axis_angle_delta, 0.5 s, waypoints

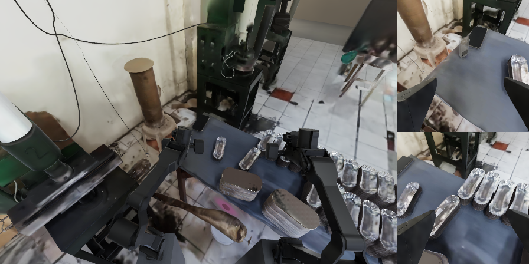R 352 -265 283, 78 -1 -63, -2 -100 -1, 86. L 410 169 229, 81 2 -58, 1 -100 -1, 81. Camera -128 68 871, 69 4 -72, 6 -100 -1

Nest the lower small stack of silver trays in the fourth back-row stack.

right position: 0.0 0.0 0.0; rotation: -0.11 -0.99 0.10 0.1
left position: -4.6 10.2 7.5; rotation: 0.03 0.11 0.99 7.4; gripper: 8.2
